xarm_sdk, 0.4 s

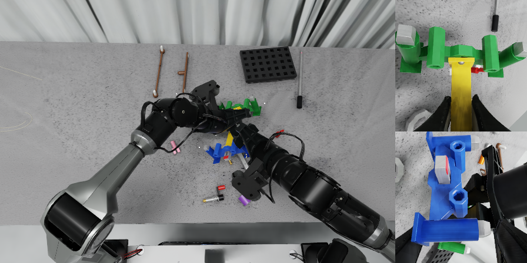R 266 -55 176, 62 37 -69, 37 64 68, 67. L 338 -44 115, 28 -66 -70, -1 -73 69, 18. Camera 61 52 740, 37 0 -93, 2 -100 0
right.set_servo_cartesian([265.8, -54.6, 176.4, 135.3, 15.1, 135.6])
right.set_gripper_position(575)
left.set_servo_cartesian([337.5, -43.5, 115.1, 135.4, -12.1, 10.7])
left.set_gripper_position(153)

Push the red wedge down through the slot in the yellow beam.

right.set_servo_cartesian([239.5, -79.3, 193.0, 135.9, 11.0, 132.9])
right.set_gripper_position(573)
left.set_servo_cartesian([343.9, -42.9, 114.0, 135.8, -14.4, 9.4])
left.set_gripper_position(0)
